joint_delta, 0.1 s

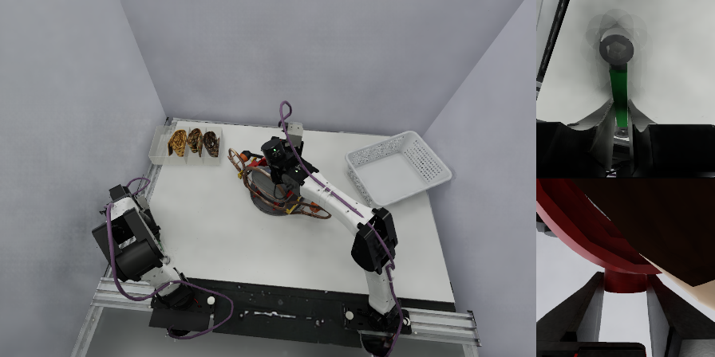R joints 47 120 110 -26 46 28, 456 24 226, 91 -8 -41, 9 100 0, 42. L joints 41 92 49 -41 4 4, 183 458 20, 12 2 -99, 60 -80 6, 15. Camera -130 46 985, 53 3 -84, 9 -100 2

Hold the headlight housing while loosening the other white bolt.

R506522528479553534485 L508511490499463494485
